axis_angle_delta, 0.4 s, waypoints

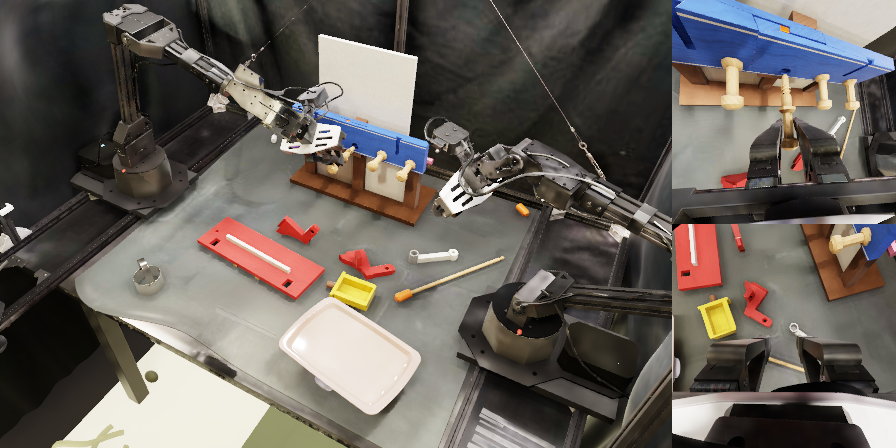R 64 -266 214, 18 55 -82, 96 -28 2, 24. L 154 7 163, 60 -32 -74, 0 -92 40, 12. Camera -682 -461 855, 64 36 -68, 49 -87 0

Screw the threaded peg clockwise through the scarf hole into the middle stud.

right rotation: 0.64 -0.52 0.57 0.1; gripper: 2.5
left position: 0.3 -0.2 -0.1; rotation: 0.12 0.92 0.38 0.3; gripper: 0.0
